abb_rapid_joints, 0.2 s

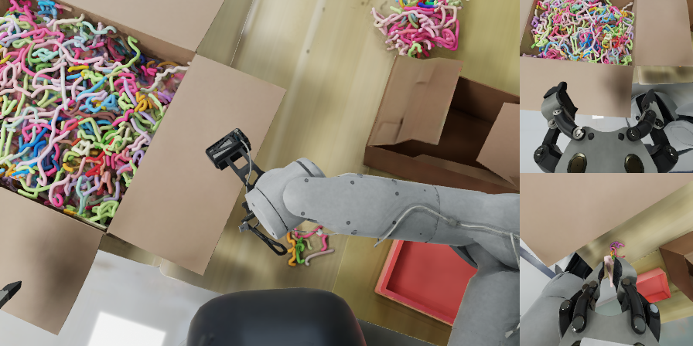R joints 5 -65 7 -109 -11 48 86, 374 -4 270, 22 16 -96, 58 -81 0, 15. L joints 122 -65 -164 -129 -3 -40 -82, 247 455 331, 75 -29 -60, -35 -94 2, 121. Camera 186 4 1259, 22 -1 -98, -2 -100 0
T_ROB_R: MoveAbsJ [4.9,-65.2,6.8,-108.5,-10.9,48.3,86.0], vmax, fine, tool0;
T_ROB_R: g_MoveTo 14.9;
T_ROB_L: MoveAbsJ [121.8,-65.0,-164.4,-128.6,-2.9,-39.5,-81.7], vmax, fine, tool0;
T_ROB_L: g_MoveTo 120.6;

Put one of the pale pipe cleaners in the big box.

T_ROB_R: MoveAbsJ [2.6,-70.1,8.0,-103.1,-14.2,45.6,81.6], vmax, fine, tool0;
T_ROB_R: g_MoveTo 0.0;
